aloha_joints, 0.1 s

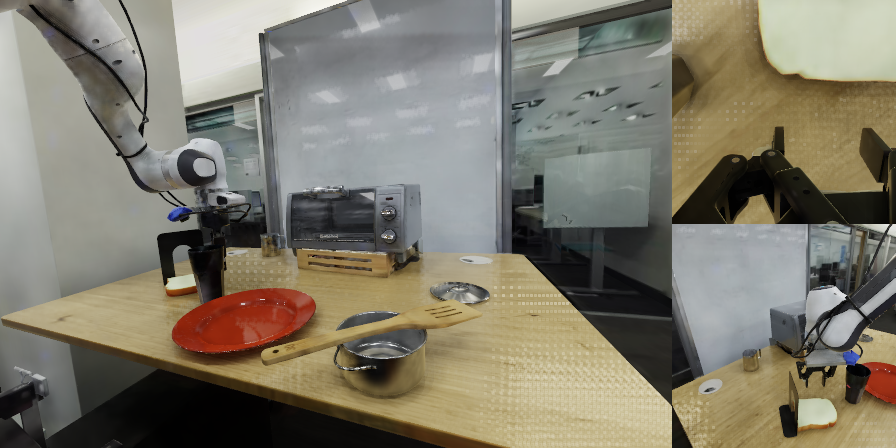R joints 26 32 -9 -109 7 142 47, 604 184 52, 0 0 -100, 58 81 0, 59. Camera 86 -478 250, 87 47 -13, 47 -88 -7
[0.447, 0.559, -0.159, -1.903, 0.120, 2.478, 0.826, 0.67]

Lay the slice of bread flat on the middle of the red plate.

[0.467, 0.578, -0.159, -1.895, 0.125, 2.488, 0.869, 0.67]
